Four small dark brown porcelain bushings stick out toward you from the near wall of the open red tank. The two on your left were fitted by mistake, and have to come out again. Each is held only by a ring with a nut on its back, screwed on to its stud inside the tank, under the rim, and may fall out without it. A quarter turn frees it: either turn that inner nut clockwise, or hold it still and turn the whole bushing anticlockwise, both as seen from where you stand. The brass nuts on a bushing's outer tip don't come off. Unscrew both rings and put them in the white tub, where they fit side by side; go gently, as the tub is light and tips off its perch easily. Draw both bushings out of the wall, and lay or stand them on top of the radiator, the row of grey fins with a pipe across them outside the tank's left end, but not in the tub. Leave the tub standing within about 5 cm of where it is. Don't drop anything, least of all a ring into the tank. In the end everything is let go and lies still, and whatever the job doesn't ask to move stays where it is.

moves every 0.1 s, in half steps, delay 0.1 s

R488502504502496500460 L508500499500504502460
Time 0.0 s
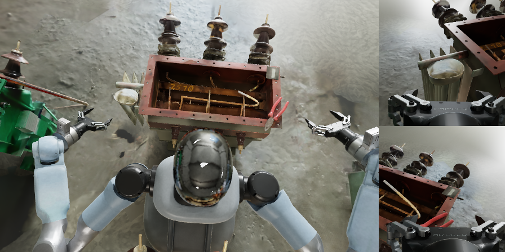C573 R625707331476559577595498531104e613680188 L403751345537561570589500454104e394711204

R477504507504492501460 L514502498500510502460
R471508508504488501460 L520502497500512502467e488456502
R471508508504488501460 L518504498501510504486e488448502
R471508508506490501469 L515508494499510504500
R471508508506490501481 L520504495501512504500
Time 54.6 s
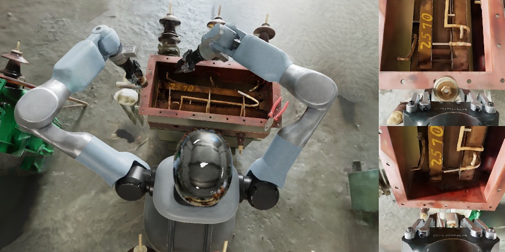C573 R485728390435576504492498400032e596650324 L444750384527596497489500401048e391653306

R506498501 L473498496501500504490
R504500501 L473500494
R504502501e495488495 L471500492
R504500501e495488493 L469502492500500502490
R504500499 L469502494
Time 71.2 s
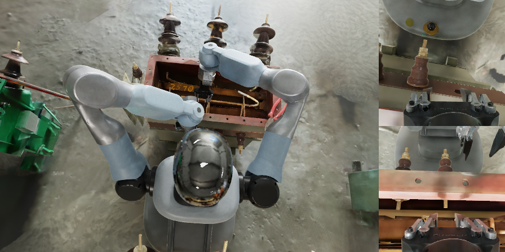C573 R516770356491591459401494510032e588670336 L499766330495599511400496492053e436629318

Re494490499 L525518491500510500500
L523516493502508500500
L517512494500506500500e502528530
L517510494500506498500e494534533
L519512491500504498500
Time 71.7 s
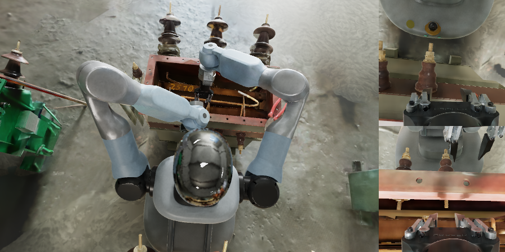C573 R516770356491590458401495510032e588669336 L504769329495599512400495499053e441634324

L517512492500504500500
L515512494500506500500e505526526
L514510498e496532527
L513508492498504498500
L512506496
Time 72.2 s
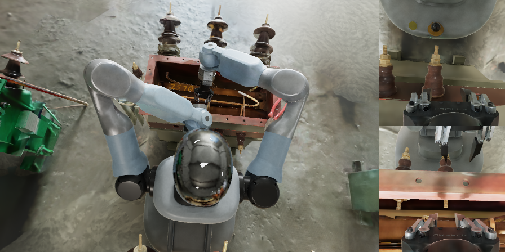C573 R516770356491591459401494510032e587669336 L508772328496599513400496503053e442640330

L512506496500504500500
L512508496e499530522
L509508495502502500500e491536525
L509508491500502498500
L509506493
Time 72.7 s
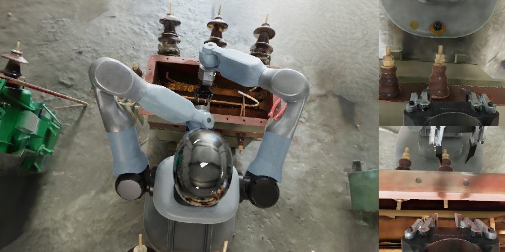C573 R516770356491591459401494510032e587669336 L511773328497599514400496505053e442644334

L507506495498504500500
L509506495e498526518
L510506497500502500500e495532521
L509508493500502498500
L507506495
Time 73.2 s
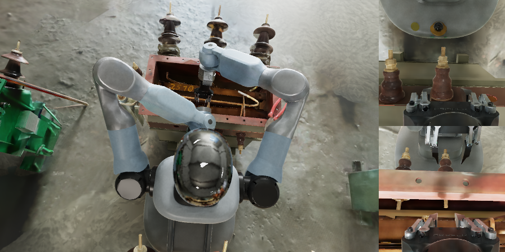C573 R516770356491591459401494510032e587669336 L512774327497599515400496508053e443648337

L507506495500504500500
L505504495e500520512
L504502497e493520511
L501502496
hold
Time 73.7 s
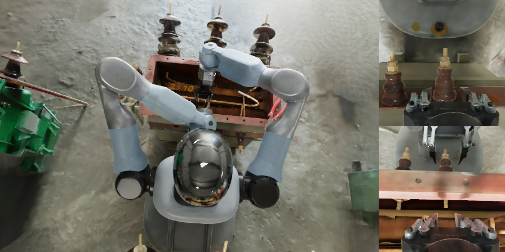C573 R516770356491591459401494510033e587669336 L514775327498599515401496510053e443651339

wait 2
R499510492496500501500 L502510500502500500500
R496520486494500499500 L502522500504500499500
R498526484492500499500 L501526496504502499500
R498526482492500501500 L497524496504502499500e507534519
R500526484492500501500 L498522498504502501500e503538522
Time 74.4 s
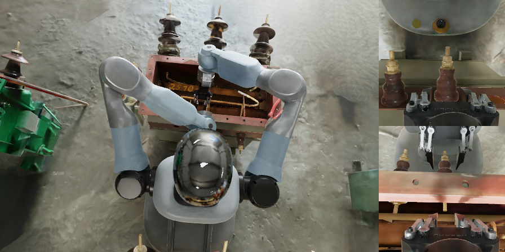C573 R515773354490589455401495510033e586671337 L514778328499598519401497509053e445653340

R498526484492500499500 L499522492502500500500
R498524486492500499500 L499518496504500499500
R498520488494500501500 L497516496
R501518490496500501500 L498516498504502501500e502530514
R498516488496500501500 L500514500e498536514
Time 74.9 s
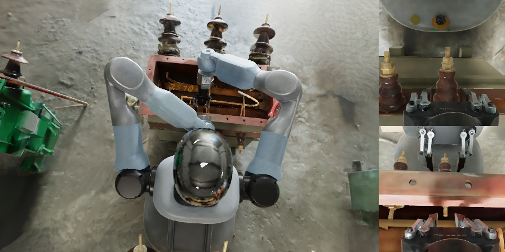C573 R515778350490586450401495511033e585676339 L514782329499597523400496509053e447659343

R500516488e504524503 L499514492
R500516488496498499500e504524503 L500510498502500500500
R498512488 L498510500
R495510493 L499510496e495528511
R495508493498500502500 L498508498502500500500e489534512
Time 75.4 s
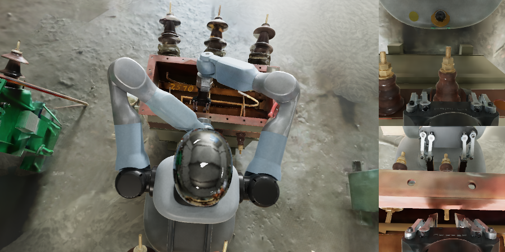C573 R515781348491585448401495510033e585679340 L514785329499597525401496510053e448664345

R497508490 L499508496
R499506494 L499504496
R501506494 L500504498
R501506492 L500506500e493524507
R501508490 L498508500e491528507
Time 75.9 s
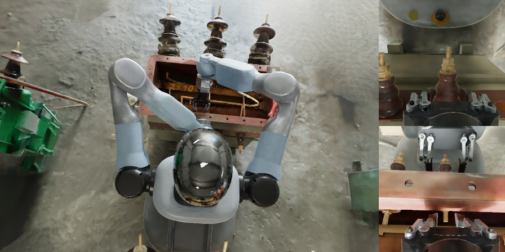C573 R514782347490584447401495510033e586680340 L514786329499597526401496509053e446668347

R501508490 L500510498500500500500
R501508490 L500508500
R501506492 L500506500
R501508492 L500506500e495518505
R501508492 L502508502e495520505
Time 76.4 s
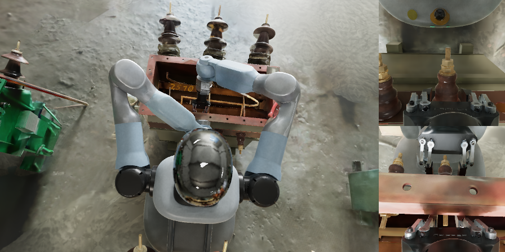C573 R514783345490584447401494510033e586680340 L514788329499596526401496509053e446672348

R501508490 L500508498
R503506494
R504504497
R504504497
R502504498
R502504498
R502504498
hold
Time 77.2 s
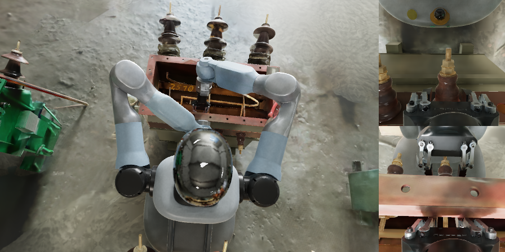C573 R514784344490584447401494510033e587681340 L514789329499597526401496510053e445674348

hold
R500500498498500500468 L500500500500500500460
R500500498498500500468 L500500500500500500460
R500500500500500500478 L500500500500500500460
R500500500500500500477 L502500500500500498460
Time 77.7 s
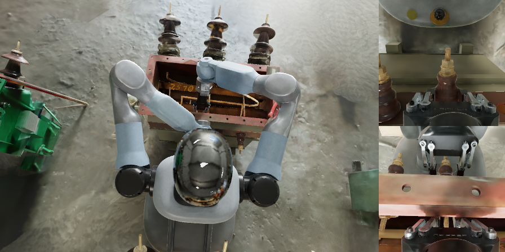C573 R514785344490584447401495510024e587681340 L514789329499597526401496509041e445674348

R500500498500500500477 L502500500500500498460
R500500500 L502500500500500500460
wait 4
L502500500499500496490
L502500500501500494490
L502500500500502488490
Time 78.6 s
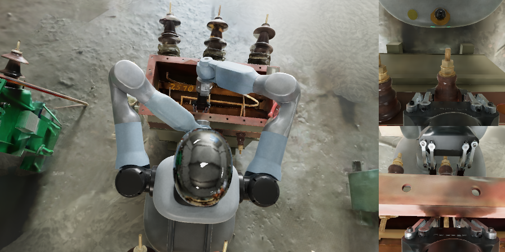C573 R514785344490584447401495510024e587681340 L514789329500597526400497509041e443675348

L502500500498502486490
L504500499498500482490e436528492
L504500499497500480490e430532489
L504500497497500480490
L504498497499502480490
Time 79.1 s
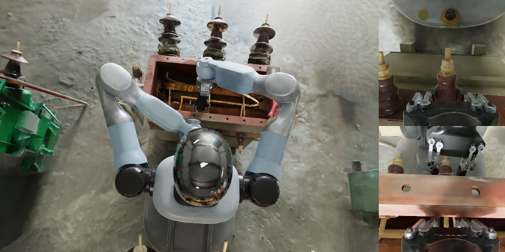C573 R514784344490584447401495510024e587681340 L514789329513596525401511510041e431679346

L504498499499502480490
L504498497497500480490
L504498497497500480490e430530471
L504498497497500480490e427532467
L504498497497500478490
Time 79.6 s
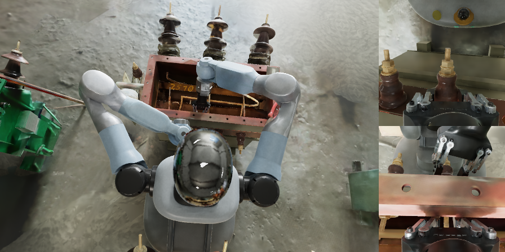C573 R514784344490584447401495510024e587681340 L515789329529593523404528511041e415683340

L502498498497502478490
L502498498497500480490
L502498498497500480490
L502498498499500480490
L502498498499500480490
